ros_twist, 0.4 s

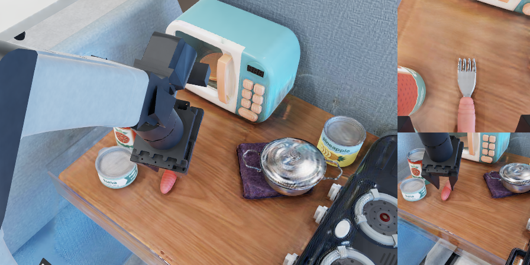R 311 88 27, 42 16 -89, 36 -93 0, 37. Camera 42 -183 569, 51 40 -76, 61 -79 0

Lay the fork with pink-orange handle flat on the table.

twist: {linear: {x: 0.000, y: 0.000, z: -0.025}, angular: {x: -0.01, y: 0.05, z: 0.00}}
gripper: {position: 0.036}
